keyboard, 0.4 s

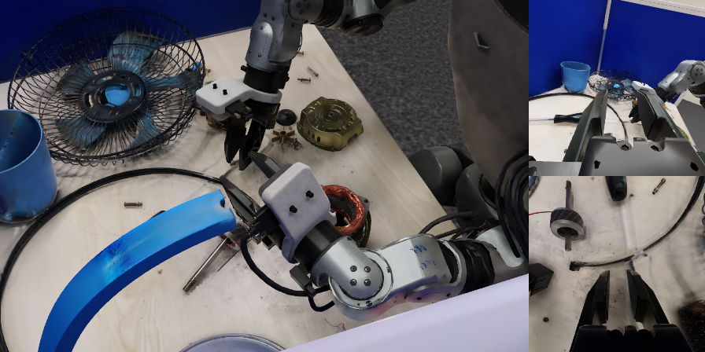R -37 626 578, -30 83 -46, -65 17 74, 20. L -22 477 423, -64 -8 76, 75 -24 61, 34. Camera 668, 0 75 66, 100 0 0

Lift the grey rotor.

R> d7 r6 s33 k3 q3 l9 L> x1
